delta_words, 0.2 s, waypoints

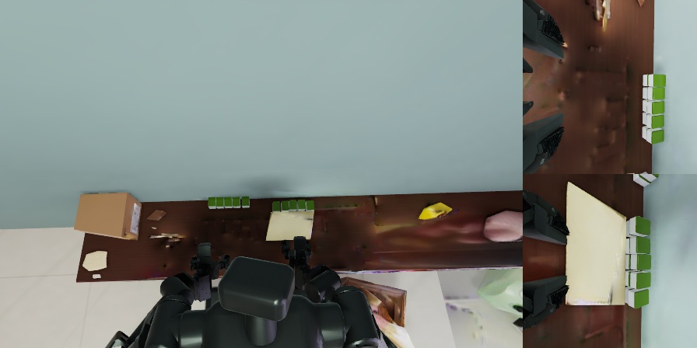R 143 1385 233, -1 75 66, 100 -1 3, 51. L -214 1322 163, -2 85 52, 100 0 3, 82. Camera 1395, -1 93 38, 100 1 0

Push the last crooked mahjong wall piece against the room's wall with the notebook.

R up 2 away 25 tipnear 1 close 1 L right 0 tipaway 0
